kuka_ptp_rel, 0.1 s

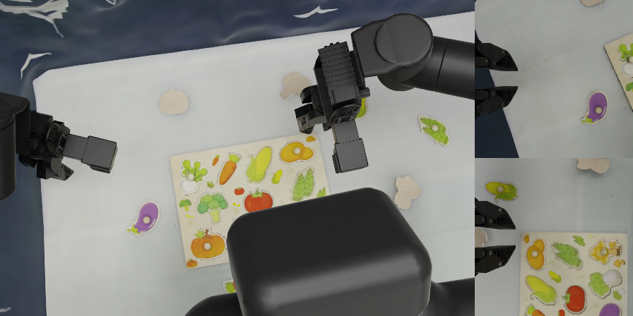R joints -68 -46 90 -107 30 -29 76, 342 -111 90, 0 0 -100, -7 100 0, 26. L joints -127 64 -161 -123 10 25 -43, 333 342 89, 0 0 -100, -94 35 0, 25. Camera 78 65 1139, 21 -3 -98, -13 -99 0

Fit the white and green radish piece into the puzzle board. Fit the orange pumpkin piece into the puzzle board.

R: PTP_REL {A1 -0.13, A2 -0.58, A3 -0.03, A4 0.00, A5 -0.01, A6 -0.63, A7 -0.28}
R: GRIP(26.4)
L: GRIP(26.5)
